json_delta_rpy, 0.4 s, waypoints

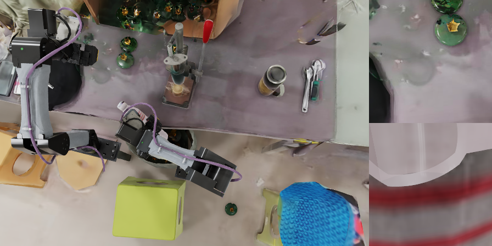R 127 32 511, 47 23 -85, 79 -54 29, 58. L 282 270 746, 45 -2 -89, -3 -100 1, 93. Camera -29 -164 1573, 19 5 -98, 24 -97 0

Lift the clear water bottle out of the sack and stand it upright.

{"right": {"position": {"x": 21.6, "y": 27.3, "z": 40.6}, "rotation": {"roll": 9.3, "pitch": -6.7, "yaw": -4.4}, "grip": 0.19}, "left": {"position": {"x": -0.1, "y": -0.1, "z": 0.2}}}
